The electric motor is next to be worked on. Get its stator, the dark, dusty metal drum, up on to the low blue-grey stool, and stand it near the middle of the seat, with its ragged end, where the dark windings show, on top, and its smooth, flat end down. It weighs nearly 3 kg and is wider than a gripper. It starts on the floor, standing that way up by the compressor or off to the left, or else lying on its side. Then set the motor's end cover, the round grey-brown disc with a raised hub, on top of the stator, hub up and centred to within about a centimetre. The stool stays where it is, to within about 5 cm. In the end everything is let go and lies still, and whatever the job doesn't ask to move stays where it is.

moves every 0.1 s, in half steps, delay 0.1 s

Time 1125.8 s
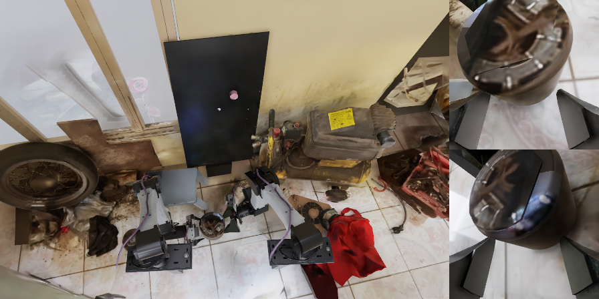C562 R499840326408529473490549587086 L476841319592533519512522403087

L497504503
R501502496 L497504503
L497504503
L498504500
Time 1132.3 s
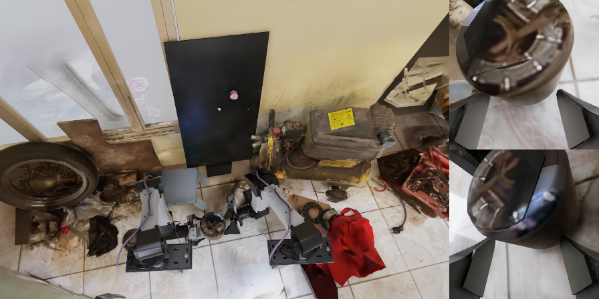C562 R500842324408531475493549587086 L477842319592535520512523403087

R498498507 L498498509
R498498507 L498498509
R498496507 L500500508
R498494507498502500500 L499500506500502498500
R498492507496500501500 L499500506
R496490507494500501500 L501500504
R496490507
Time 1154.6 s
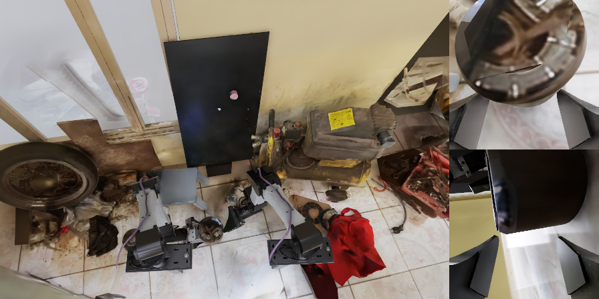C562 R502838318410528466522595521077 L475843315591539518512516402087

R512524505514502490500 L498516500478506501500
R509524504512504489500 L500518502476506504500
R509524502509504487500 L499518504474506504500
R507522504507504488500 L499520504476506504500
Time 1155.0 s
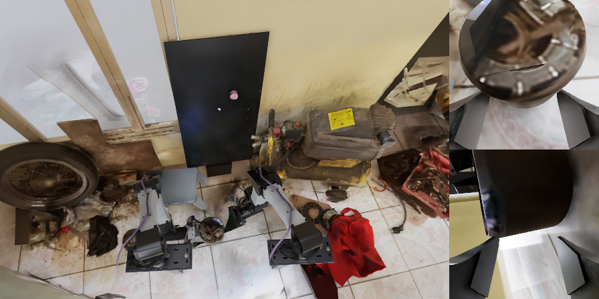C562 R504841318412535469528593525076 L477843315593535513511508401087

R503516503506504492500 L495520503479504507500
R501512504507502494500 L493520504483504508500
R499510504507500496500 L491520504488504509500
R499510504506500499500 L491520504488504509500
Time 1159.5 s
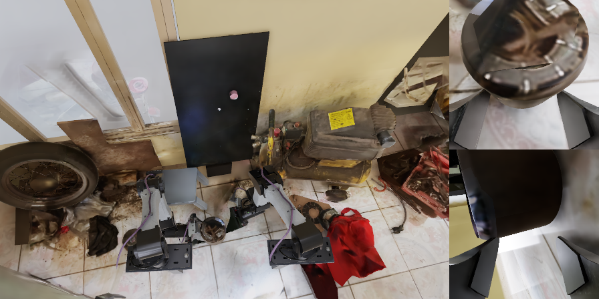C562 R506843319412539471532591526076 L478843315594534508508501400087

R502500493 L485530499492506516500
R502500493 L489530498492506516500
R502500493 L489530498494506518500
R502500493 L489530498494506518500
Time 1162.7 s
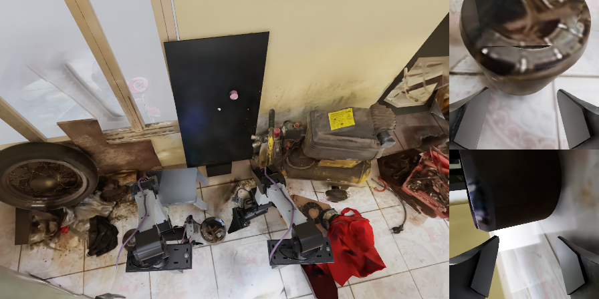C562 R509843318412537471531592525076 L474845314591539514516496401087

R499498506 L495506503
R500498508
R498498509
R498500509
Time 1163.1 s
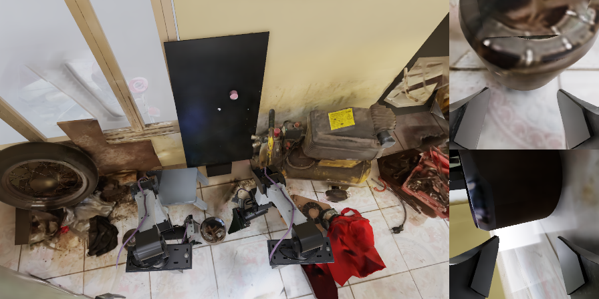C562 R509843318412537470531592525076 L473846314590542513516498401087

R498500509 L503496497
R498500511 L503496497
R498500509 L503496497
R498500507 L503496495
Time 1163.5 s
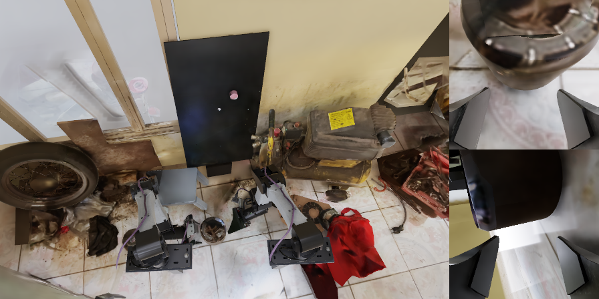C562 R509842319412537471530592525076 L473846315590542514516499401087

L503496495
L503496497
L503496497
L502496500
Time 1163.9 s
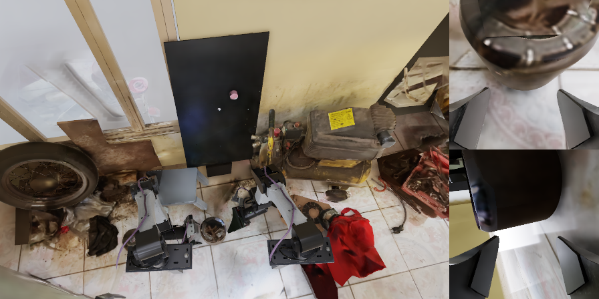C562 R509842319412538471531592526076 L473846314590542514516498401087

hold
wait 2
R494502501 L509500504501506498500
R490504500 L517502504501510498500
R490504500 L517502504501510498500
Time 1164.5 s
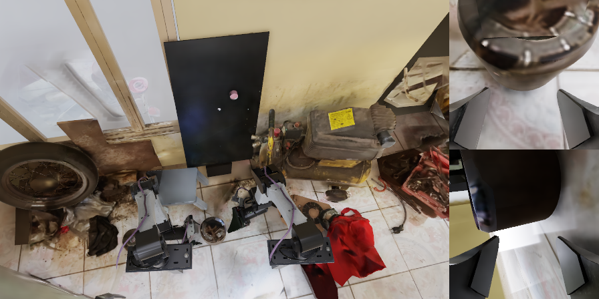C562 R508842319412538471531592525076 L474846313590542512515497401087

R490504500 L516502508502510500500
R489504497 L512504516504508499500
R488504495 L513504520504508501500
R488504495 L511504522506508501500
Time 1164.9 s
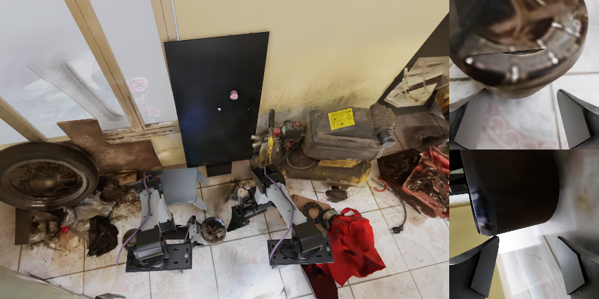C562 R507842320412538472531592525076 L476846312591541507509495401087

R490504494 L511502522506506499500
R492504494 L511500520504506499500
R492504492 L512500518
R490504492 L512498518
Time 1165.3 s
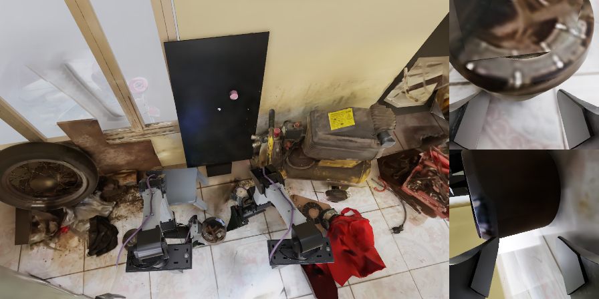C562 R507842320412538472532592525076 L477847313591542506508497400087

R490504494 L512498516
R490504492 L509496512
R492504494 L507496511
R492504494 L506494509
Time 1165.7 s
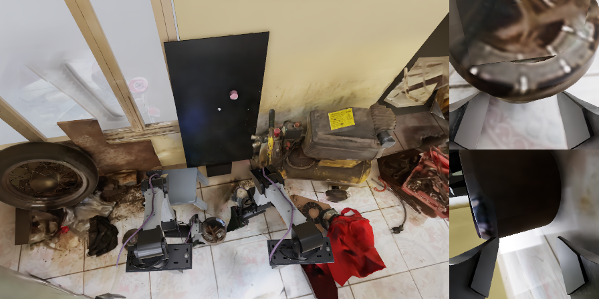C562 R507842320412539472533592523076 L478847314590542505507497400087

R492504494 L506494509
R492504494 L506494509
R492502494 L506496509
R492502494 L506496507
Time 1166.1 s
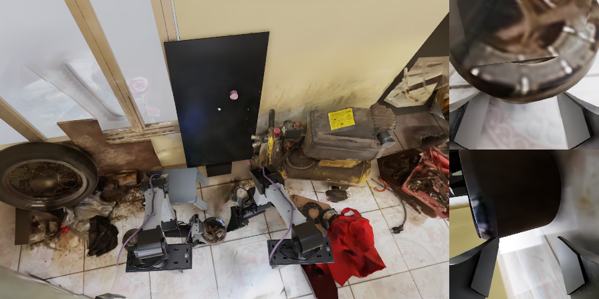C562 R507842320412539472533592523076 L478847314590542505507497400087

R492502494 L504496507
R493502496 L503494505
R493502496 L503494505
R493502496 L503494505
R493502496 L503494505
R493502496 L503496503
R493502498 L503496505
R493502498 L503496503
R493502496 L503496503
R493502498 L503496503
R493502496 L503496503
R484494502503496514500 L518478491494498485500
R473484509504492526500 L534462479490496474500
R472480513505494528500 L540446472485494464500
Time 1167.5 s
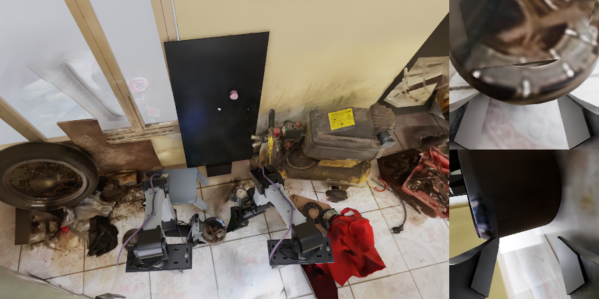C562 R506843319412538471532592524076 L478847315591542505507497400087

R472474521505496528500 L547432464481494455500
R467460524497498530500 L549422465479492447500
R460448528492500535500 L552410467478488442500
R454442530488498536500 L551410463476488442500
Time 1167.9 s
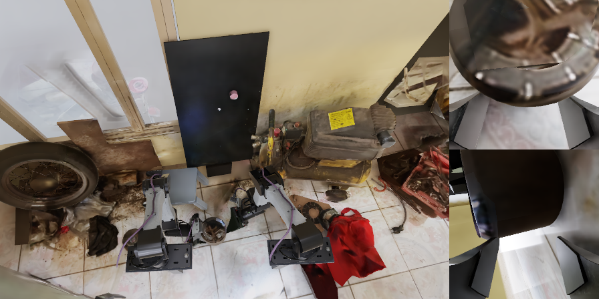C562 R506843319411536471530593523075 L478847315591542505507497400087

R448438533487498538500 L550410459474486443500
R441436537491494539500 L548410460474484443500
R434434541497492538500 L546408460474482443500
R431438539498490535512 L545410464476480442500
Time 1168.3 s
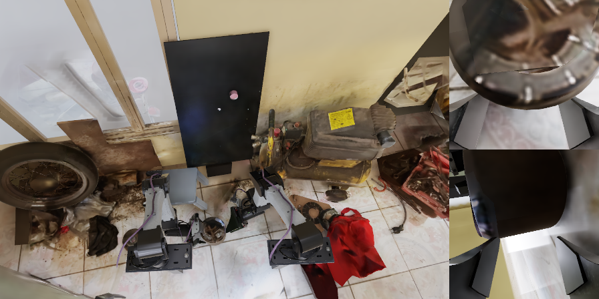C562 R505841318410532470528595517074 L478846315591542505508496400087

R432446535502488533512 L543412467478480444500
R433450531496486528509 L539420472481482447500
R500500500500500500500 L500500500500500500500
R500500500500500500500 L500500500500500500500
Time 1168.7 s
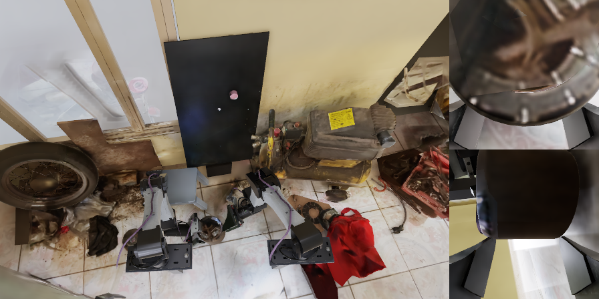C562 R500837319409524466520597514086 L477847315590543506509495401087

R514506505
R511504518 L502496501
R516504523 L504494501
R510500524 L504494501
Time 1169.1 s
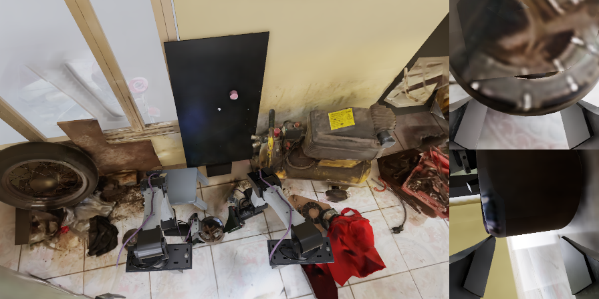C562 R503839317410528467524596515086 L477847315589544506508496400087

R501494522498500509500 L504492499499498494500
R498494519500500508500 L504492499499498494500
R498494517500500508500 L504492499499498494500
R497494515500500508500 L504492499499498494500
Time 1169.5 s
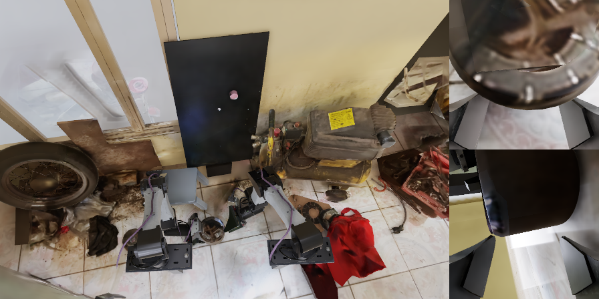C562 R504839318410528466524596516086 L477847315589544506508496400087

R497496515500502508500 L504492499499498494500
R497496513499502506500 L504492499499498494500
R498498509498502507500 L504492499499498494500
R498498509498502507500 L504492499499498494500
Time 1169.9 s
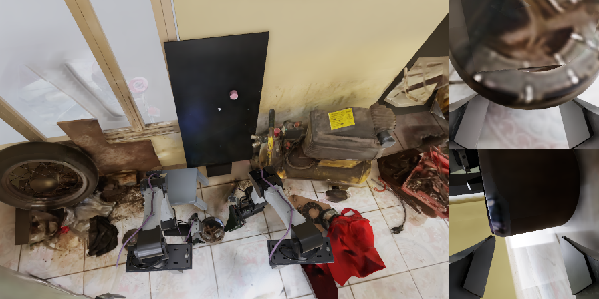C562 R504839319410527466523596516086 L477847315589544506508496400087

R498498507 L504492499499498494500
R499498506 L504492499499498494500
R499498506 L504492499499498494500
R499496506500502502500 L497500497496498501500
R499498504 L490508494495498505500
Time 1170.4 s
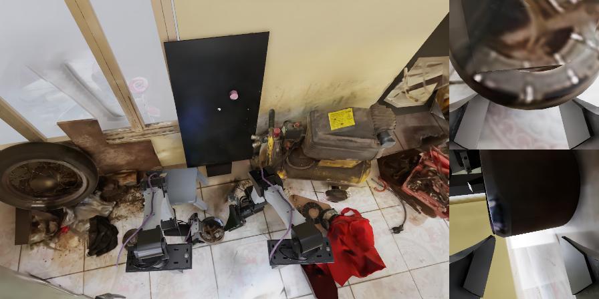C562 R503838320409526467522596516086 L477847315589544506508496400087

R504502491 L484516492495500512500
R504502485 L477522491494500518500
R504502483 L468532485492502527500
R504502485 L458544479490506535500
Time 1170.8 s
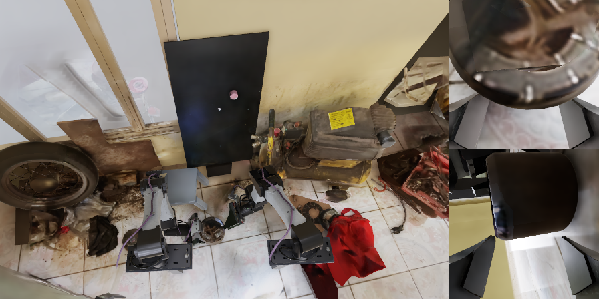C562 R503838322409525468521596516086 L477847315589544506508495400087

R502502491 L444556474489508548500
L433566471487512557500
L439558478491510549500
L444550481492508545500
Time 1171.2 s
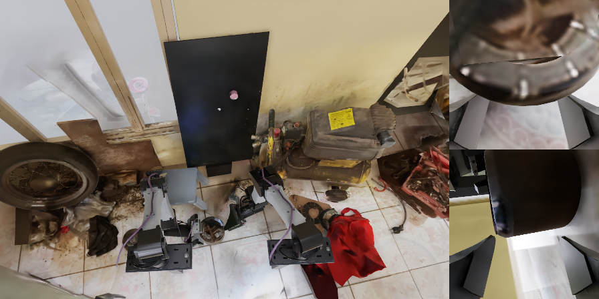C562 R503838320409525468521597515086 L475849314587549503507494400087

L446550480490506544500
L446550480490506544500
L446550480490506544500
R500502502 L446550482490506544500
L446550482490506544500
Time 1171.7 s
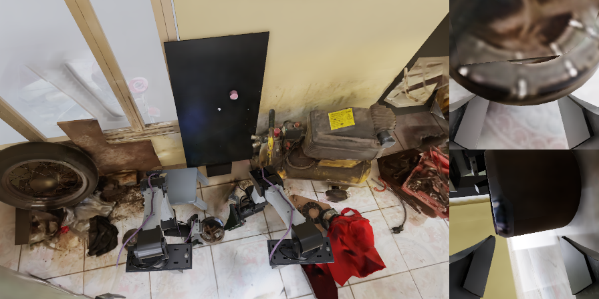C562 R503838320409525468522596515086 L475849314587549503507494400087

L446550482490506544500
L446550480490506544500
L446550482490506544500
L446550480490506544500
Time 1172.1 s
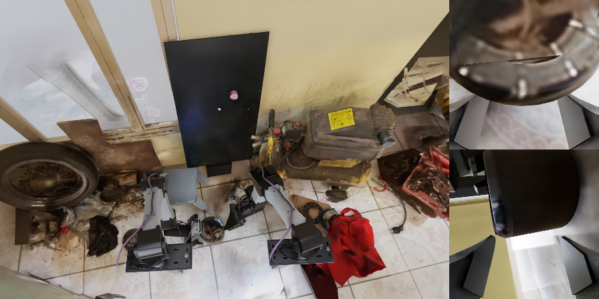C562 R503838320409526468522596516086 L475849314587549503507494400087

L446550480490506544500
L446550480490506544500
L446550480490506544500
L446550482490506544500
L446550480490506544500
L446550482490506544500
L446550480490506544500
L457540486492504535500
L469530491494502526500
L469530491494502524500
L476522494496500517500
L481516496497498513500
L485512499497498511500
L490510500498498509500
L494506501499498504500
L497502503502498501500
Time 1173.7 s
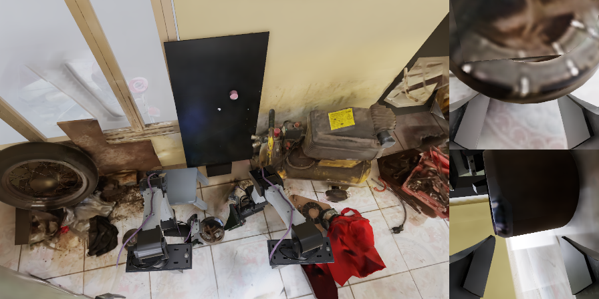C562 R503838320409526468522596516086 L475849314587549504508492401087

L499498506504498499500
L502496508503498497500
L499500506
L497504503
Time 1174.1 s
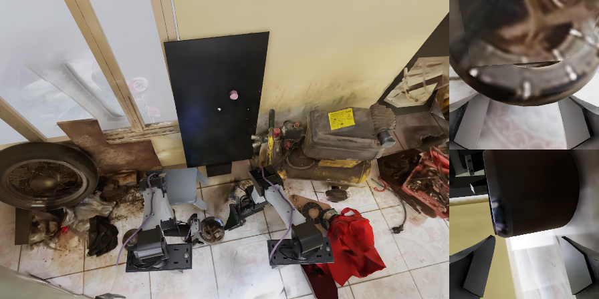C562 R503838320409526468522596516086 L476848314589546505509493401087

L497504503
L497504503
L495504505
L495504503
L495504503
L497504503
L497504503
L497504503
L497504503
L497504503
L497504503
L497504503
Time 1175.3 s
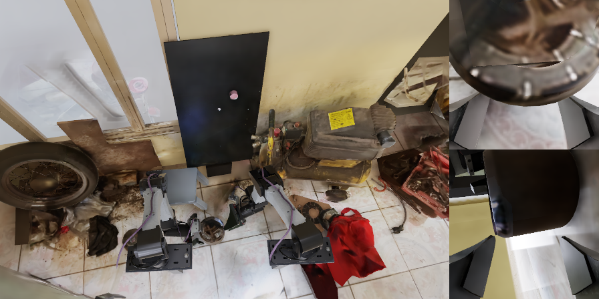C562 R503838320409526468522596516086 L476848315589546505509493401087

L496504501
hold
hold
hold
hold
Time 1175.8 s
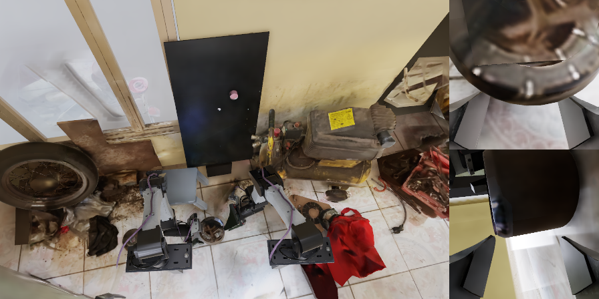C562 R503838320409526468522596516086 L476848315589546506510494401087

hold
hold
hold
hold
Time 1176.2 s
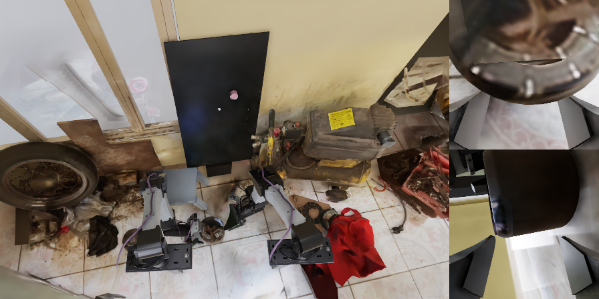C562 R503838320409526468522596516086 L475848315588547506510494401087

L490504494504504507500
L481508490508506517500
L475508483510510522500
L474508486512512524500
L472510505514512523500
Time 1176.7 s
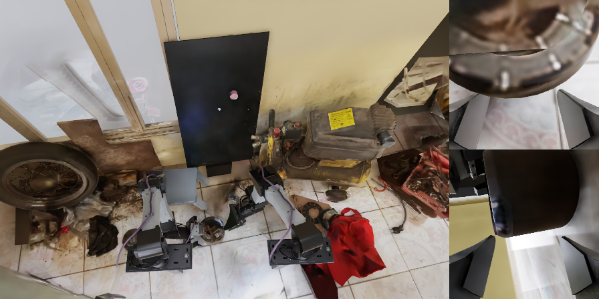C562 R503838320409526468522596516086 L474849311585552504508494401087

L471514517515510521500
L465522525514510525500
L457532527513510530500
L449540529511510536500
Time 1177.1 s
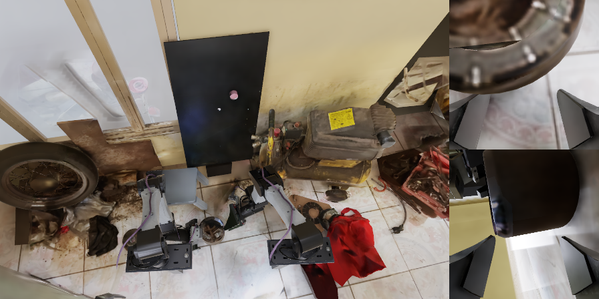C562 R503838320409526468522596516086 L472850309583556502504498400087

L441548529510508543500
L438552532511508545500
L432556533510508549500
L430558533510506551500
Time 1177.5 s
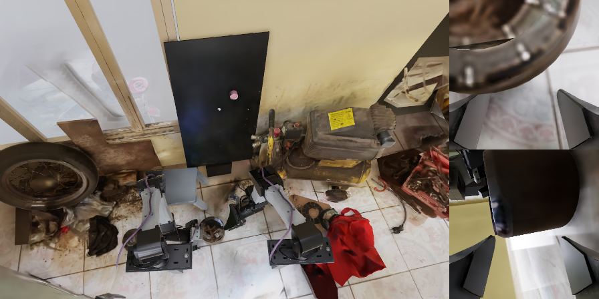C562 R503838320409526468522596516086 L472850309582557502502500400087

L426560532509506553500
L423562531507506554500
L421564529505506556500
L416566528506506558500
L413568531507506562500
L411572530507506564500
L407574531508508566500
L403576532509508570500
L399578533509508572500
L395580534508508574500
L393582534508508576500
L393582534508508576500
L393582534508508576500
L393582534508508576500
L393582534508508576500
L409570530507506564500
L427558528504504552500
L440546525504504542500
L454534523502502533500
L454536523502502533500
L464526529504500524500
L472518527502498518500
L477512526501498514500
L480510527501498512500
L484506527500496508500
L488500526499496506500
L490498525499496502500
L494492526500496500500
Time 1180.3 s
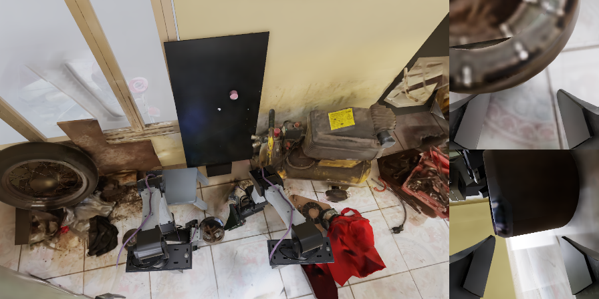C562 R503838320409526468522596516086 L472850309582558502502501400087

L498488525499494496500
L502486524499496496500
L501486522499496496500
L501488520
